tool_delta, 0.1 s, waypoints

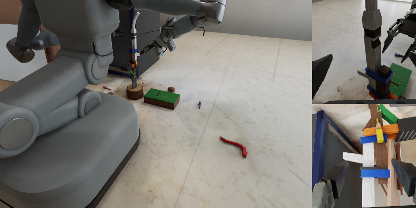R -83 407 1232, -66 60 45, -58 -4 -81, 63. L -212 302 1286, 94 28 18, 19 -2 -98, 101. Camera 755, 0 56 83, 100 0 0

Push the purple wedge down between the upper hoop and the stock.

R532490489506505508501 L500500500500500501501
